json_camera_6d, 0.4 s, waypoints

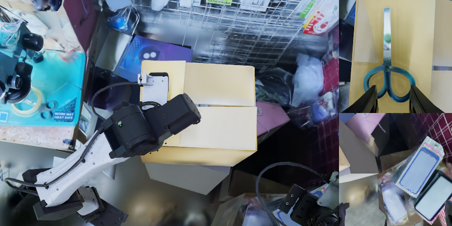R 331 213 728, 23 -7 97, 87 47 -17, 98. L -25 -12 758, 7 -31 95, 100 -2 -8, 33. Camera 1054, 0 -35 -94
{"right": {"position": [0.331, 0.213, 0.728], "rotation": [0.443, -0.881, -0.163, 0.867, 0.468, -0.170], "gripper": 0.098}, "left": {"position": [-0.025, -0.012, 0.758], "rotation": [-0.045, -0.952, -0.303, 0.996, -0.021, -0.082], "gripper": 0.033}}

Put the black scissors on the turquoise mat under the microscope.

{"right": {"position": [0.331, 0.213, 0.728], "rotation": [0.443, -0.881, -0.163, 0.867, 0.468, -0.170], "gripper": 0.098}, "left": {"position": [-0.025, -0.023, 0.767], "rotation": [-0.046, -0.952, -0.301, 0.996, -0.021, -0.086], "gripper": 0.032}}
